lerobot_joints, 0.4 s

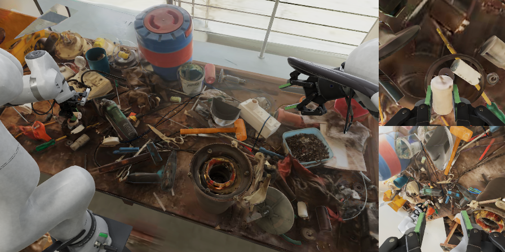R joints 23 -27 -17 -132 35 120 40, 469 -188 432, 20 63 -75, -64 -50 -58, 58. L joints 61 17 -25 -131 10 146 106, 434 650 71, 1 -3 -100, -97 -24 0, 32. Camera -84 -62 975, 55 17 -81, 29 -96 0
{"right_j1.pos": 23.4, "right_j2.pos": -26.7, "right_j3.pos": -17.4, "right_j4.pos": -132.0, "right_j5.pos": 34.8, "right_j6.pos": 120.2, "right_j7.pos": 39.6, "right_grip.pos": 64, "left_j1.pos": 60.6, "left_j2.pos": 17.4, "left_j3.pos": -24.9, "left_j4.pos": -130.9, "left_j5.pos": 9.9, "left_j6.pos": 145.7, "left_j7.pos": 106.3, "left_grip.pos": 36}

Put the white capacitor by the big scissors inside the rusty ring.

{"right_j1.pos": 23.4, "right_j2.pos": -26.7, "right_j3.pos": -17.4, "right_j4.pos": -132.0, "right_j5.pos": 34.8, "right_j6.pos": 120.2, "right_j7.pos": 39.6, "right_grip.pos": 64, "left_j1.pos": 59.5, "left_j2.pos": 17.3, "left_j3.pos": -22.6, "left_j4.pos": -131.4, "left_j5.pos": 11.9, "left_j6.pos": 146.8, "left_j7.pos": 102.8, "left_grip.pos": 0}
